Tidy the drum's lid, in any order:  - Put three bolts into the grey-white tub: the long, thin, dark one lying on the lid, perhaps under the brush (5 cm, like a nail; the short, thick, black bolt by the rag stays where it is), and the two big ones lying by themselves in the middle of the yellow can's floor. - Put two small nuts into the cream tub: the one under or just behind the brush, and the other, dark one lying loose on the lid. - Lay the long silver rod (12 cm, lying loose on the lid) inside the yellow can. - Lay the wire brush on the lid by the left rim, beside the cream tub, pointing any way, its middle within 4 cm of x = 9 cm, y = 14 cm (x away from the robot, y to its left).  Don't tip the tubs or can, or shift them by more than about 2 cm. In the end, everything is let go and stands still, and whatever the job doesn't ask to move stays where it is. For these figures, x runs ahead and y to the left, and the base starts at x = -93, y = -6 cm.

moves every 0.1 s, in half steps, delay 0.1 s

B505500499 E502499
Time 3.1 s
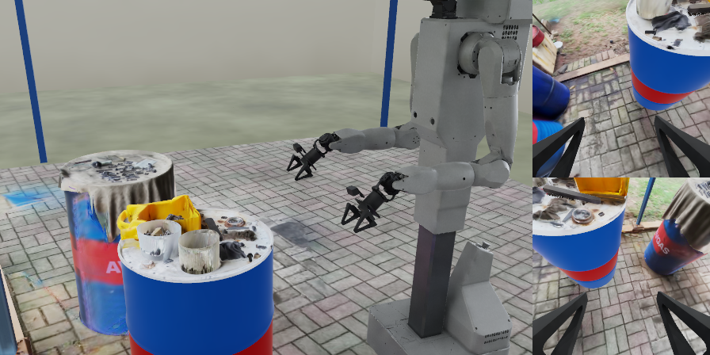C520 R522698786425563479464488593089e666667831 L568700655431564466467514593089e707667713 E500542

B510500500
B515500500
B518500500
B519500500
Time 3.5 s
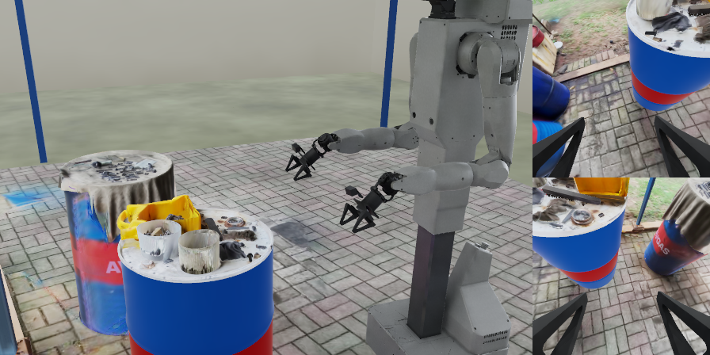C520 R521698785425563479464488593089e665667830 L566700654431564466467514593089e705667712 E500542

B520500500
B520500500
B520500500
B520500500
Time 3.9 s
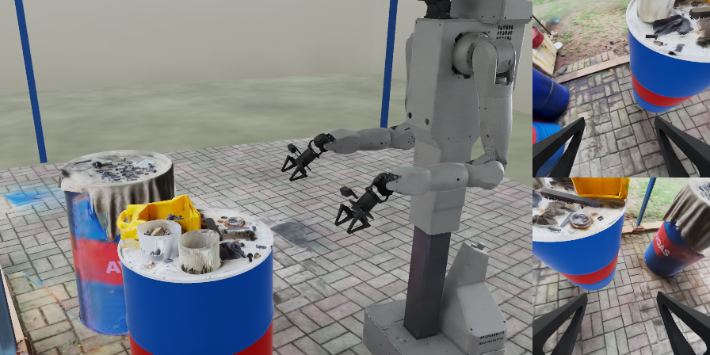C520 R516698784425563479464488593089e660667829 L562700652431564466467514593089e700667710 E500542

B519500500
B519500500
B519500500
B520500500
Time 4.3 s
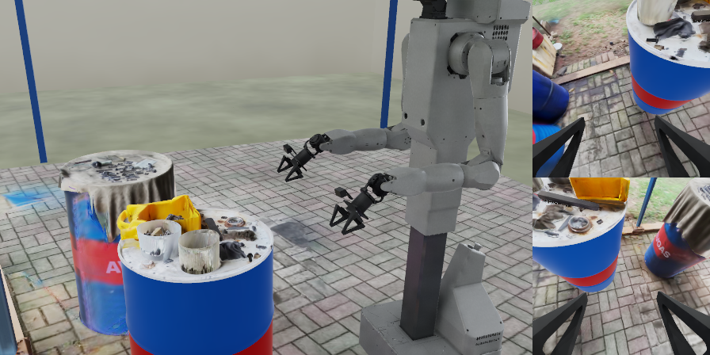C520 R511698782425563479464488593089e655667827 L557700651431564466467514593089e696667709 E500542

B520500500
B520500500
B520500500
B520500500
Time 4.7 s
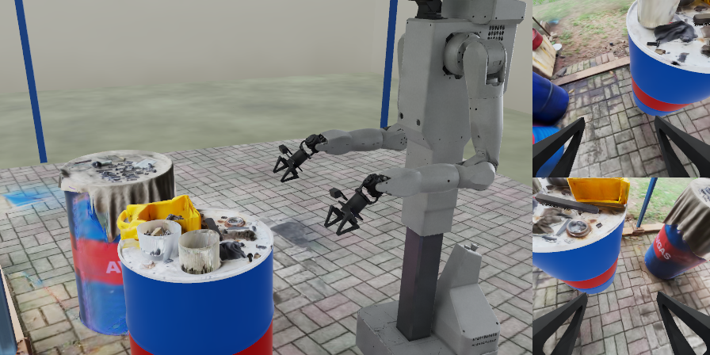C520 R506698780425563479464488593089e650667825 L552700649431564466467514593089e691667707 E500542

B520500500
B520500500
B519500500
B519500500
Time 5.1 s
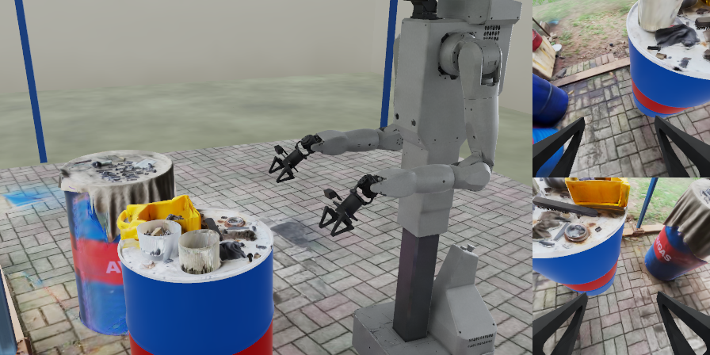C520 R501698778425563479464488593089e645667824 L547700647431564466467514593089e686667705 E500542

B519500500
B520500500
B520500500
B520500500
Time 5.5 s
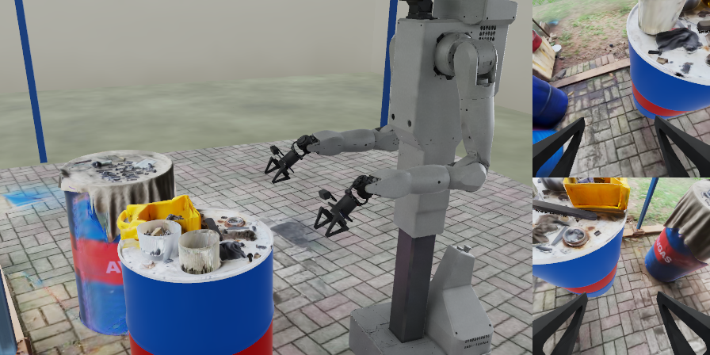C520 R497698777425563479464488593089e641667822 L543700646431564466467514593089e681667704 E500542

B520500500
B520500500
B520500500
B520500500
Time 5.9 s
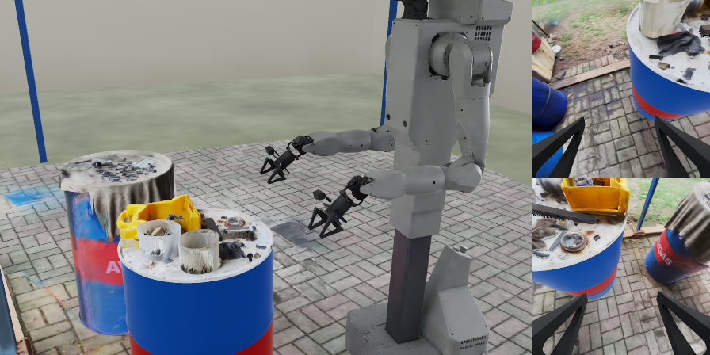C520 R492698775425563479464488593089e636667820 L538700644431564466467514593089e676667702 E500542

B519500500
B519500500
B519500500
B519500500
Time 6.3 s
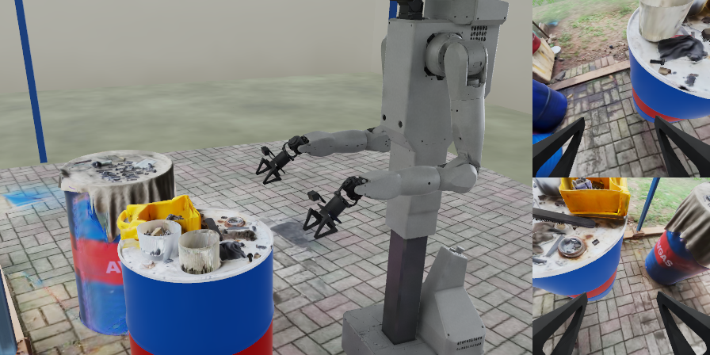C520 R487698773425563479464488593089e631667819 L533700642431564466467514593089e672667700 E500542

B520500500
B520500500
B520500500
B520500500
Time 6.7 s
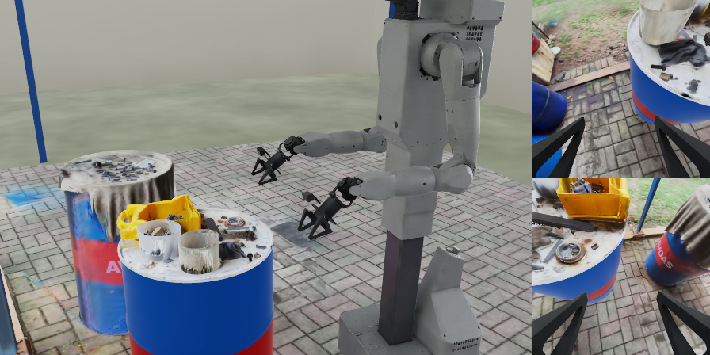C520 R482698772425563479464488593089e626667817 L528700641431564466467514593089e667667699 E500542

B520500500
B520500500
B520500500
B519500500
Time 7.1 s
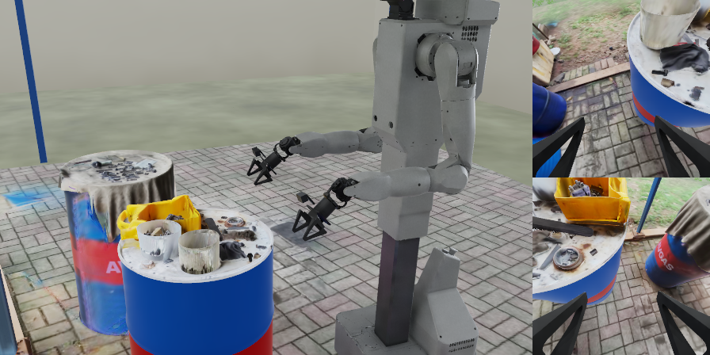C520 R478698770425563479464488593089e622667815 L524700639431564466467514593089e662667697 E500542

B519500500
B519500500
B520500500
B520500500
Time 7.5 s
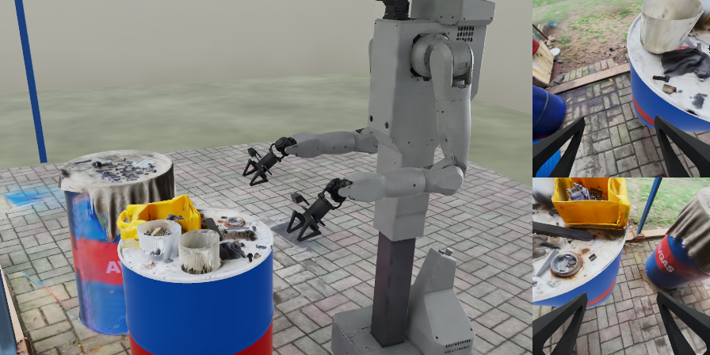C520 R473698768425563479464488593089e617667814 L519700637431564466467514593089e657667695 E500542

B520500500
B520500500
B520500500
B520500500
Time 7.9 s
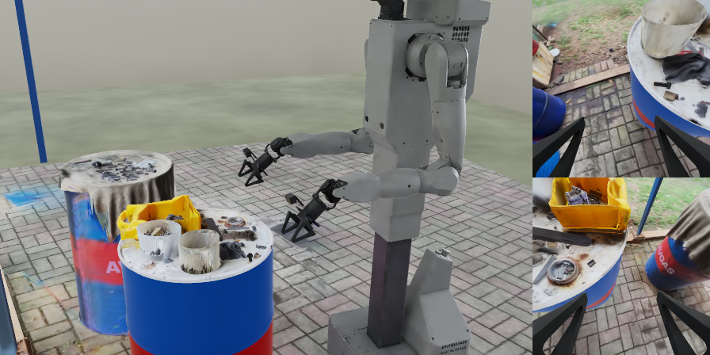C520 R468698767425563479464488593089e612667812 L514700636431564466467514593089e653667694 E500542

B520500500
B519500500
B519500500
B519500500
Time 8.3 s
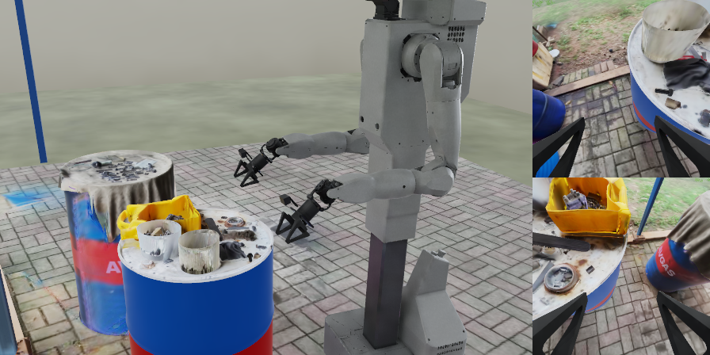C520 R463698765425563479464488593089e607667810 L509700634431564466467514593089e648667692 E500542

B519500500
B520500500
B520500500
B520500500
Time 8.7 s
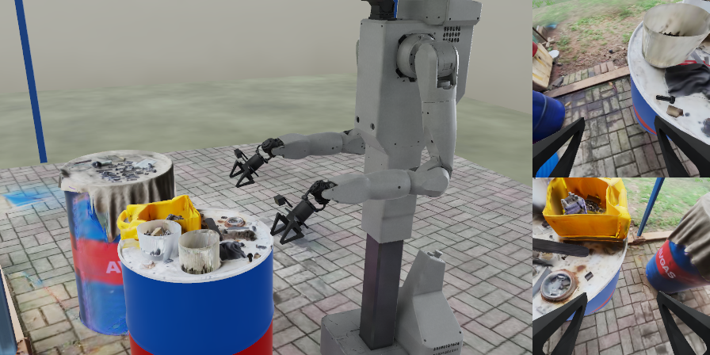C520 R459698763425563479464488593089e603667809 L505700632431564466467514593089e643667690 E500542

B520500500
B520500500
B520500500
B520500500
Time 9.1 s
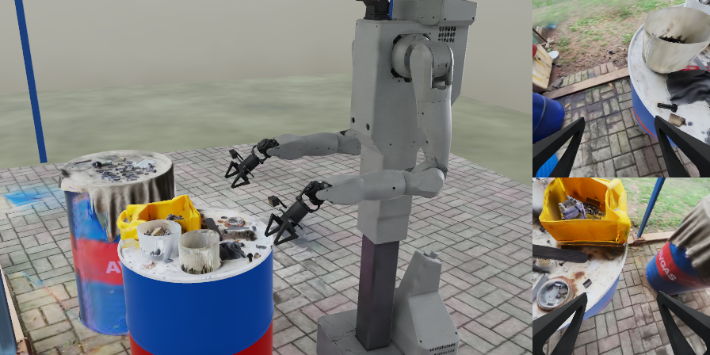C520 R454698762425563479464488593089e598667807 L500700631431564466467514593089e638667689 E500542

B519500500
B519500500
B519500500
B520500500
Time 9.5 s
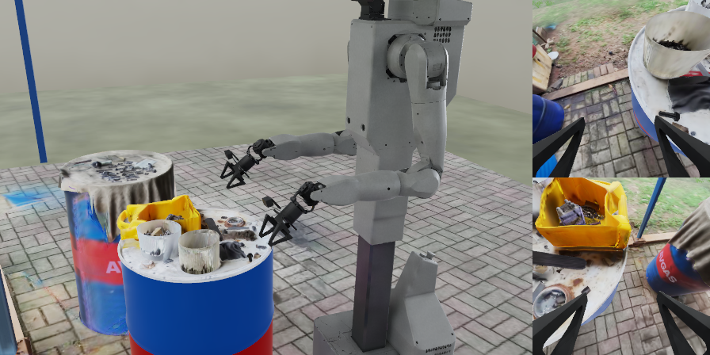C520 R449698760425563479464488593089e593667805 L495700629431564466467514593089e634667687 E500542

B520500500
B520500500
B520500500
B520500500
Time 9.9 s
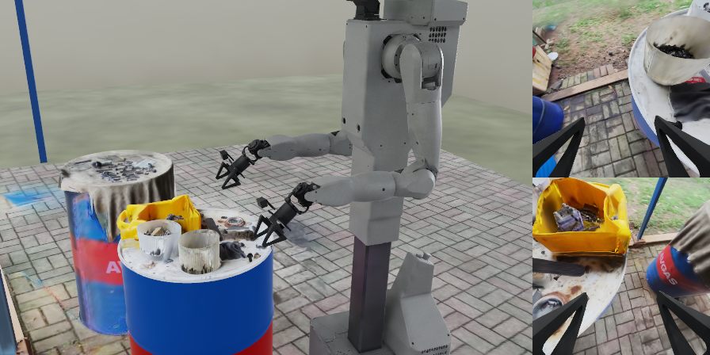C520 R444698758425563479464488593089e588667803 L490700627431564466467514593089e629667685 E500542

B520500500
B520500500
B519500500
B519500500
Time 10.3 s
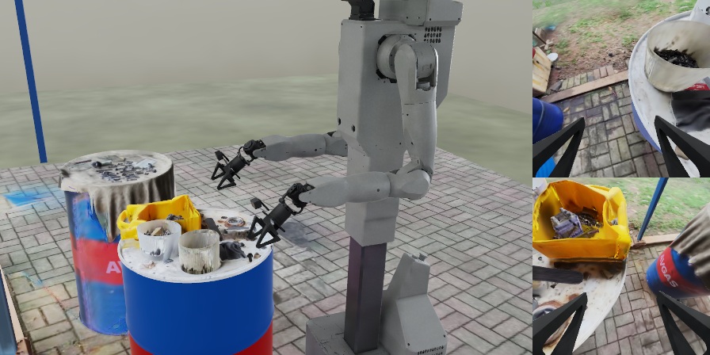C520 R439698757425563479464488593089e583667802 L485700626431564466467514593089e624667684 E500542

B519500500
B519500500
B520500500
B520500500
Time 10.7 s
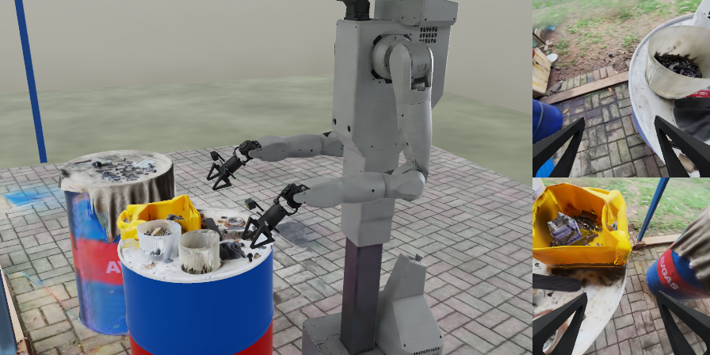C520 R435698755425563479464488593089e579667800 L481700624431564466467514593089e619667682 E500542

B520500500
B520500500
B520500500
B520500500
